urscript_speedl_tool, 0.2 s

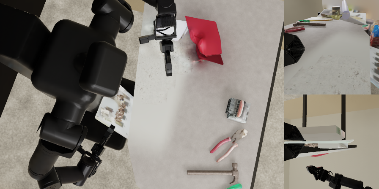R -160 1427 91, 54 2 84, 0 -100 2, 5. L 133 1266 350, 12 53 -84, -8 85 52, 0. Camera 1364, 0 98 19, 100 0 0

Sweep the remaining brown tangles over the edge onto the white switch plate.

speedl(in_tool([0.087, 0.072, -0.042, 0.00, 0.00, 0.00]), a=5) # right
rq_move(255) # right
speedl(in_tool([0.000, 0.000, 0.000, 0.00, 0.00, 0.00]), a=5) # left
rq_move(255) # left
